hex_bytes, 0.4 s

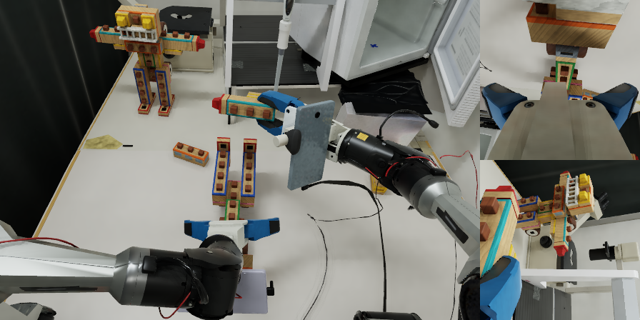R 64 427 517, -75 18 64, 2 -96 29, 29. L 14 583 339, 11 78 61, -99 13 2, 53. Camera 705, 4 75 66, 100 -5 0

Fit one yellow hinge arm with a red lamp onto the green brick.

800800800800800800FFF8A280082D7C9795899A08
